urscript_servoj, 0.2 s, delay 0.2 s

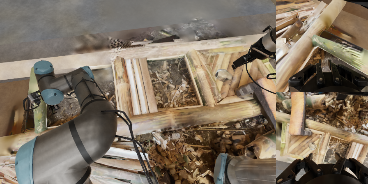R joints 49 -96 116 -120 -81 -44, 468 -386 392, 23 0 -97, -6 100 -1, 88. L joints 99 -38 70 -117 -73 77, 707 528 139, -12 28 -95, 94 35 -1, 33. Camera 169 238 1041, 45 -18 -87, -37 -93 0
servoj([0.8544, -1.6808, 2.0168, -2.0865, -1.4122, -0.7604]) # right
rq_move(0) # right
servoj([1.7202, -0.6718, 1.2215, -2.0392, -1.2675, 1.3512]) # left
rq_move(160) # left

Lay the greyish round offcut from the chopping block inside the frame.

servoj([0.8874, -1.2285, 1.8427, -2.2239, -1.5358, -0.8021]) # right
servoj([1.7911, -0.7709, 1.1822, -1.9655, -1.4847, 1.4387]) # left
rq_move(1) # left
